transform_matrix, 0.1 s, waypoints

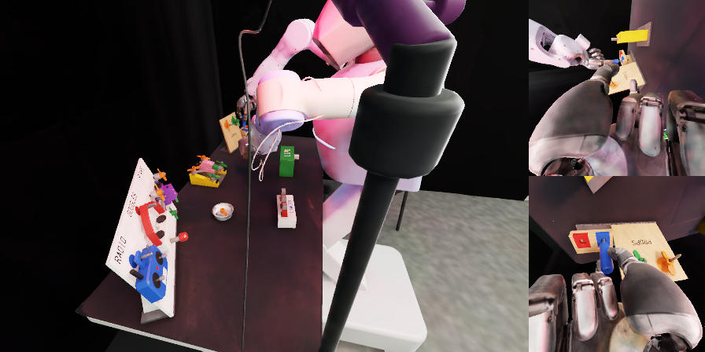R 538 -428 132, -1 -1 -100, -49 87 -1, 18, tips -49 -75 197, -46 -102 198, -28 -75 101, -8 -76 93, 11 -84 84. L 429 -141 139, -14 -93 -33, 71 14 -69, 33, tips -49 74 196, -47 116 195, -28 79 96, -7 80 91, 13 87 82. Camera 236 816 597, 12 -82 -55, -99 -15 0
right matrix: -0.874 -0.486 -0.005 0.538 -0.486 0.874 -0.013 -0.428 0.011 -0.009 -1.000 0.132; gripper: 0.018; thumb: -0.049 -0.075 0.197; index: -0.046 -0.102 0.198; middle: -0.028 -0.075 0.101; ring: -0.008 -0.076 0.093; little: 0.011 -0.084 0.084
left matrix: -0.694 0.707 -0.137 0.429 0.327 0.140 -0.935 -0.141 -0.642 -0.693 -0.328 0.139; gripper: 0.033; thumb: -0.049 0.074 0.196; index: -0.047 0.116 0.195; middle: -0.028 0.079 0.096; ring: -0.007 0.080 0.091; little: 0.013 0.087 0.082

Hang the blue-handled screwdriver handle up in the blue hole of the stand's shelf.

right matrix: -0.874 -0.486 -0.003 0.537 -0.486 0.874 -0.017 -0.428 0.011 -0.014 -1.000 0.126; gripper: 0.011; middle: -0.028 -0.074 0.101
left matrix: -0.694 0.707 -0.137 0.429 0.327 0.139 -0.935 -0.141 -0.641 -0.694 -0.328 0.140; gripper: 0.036
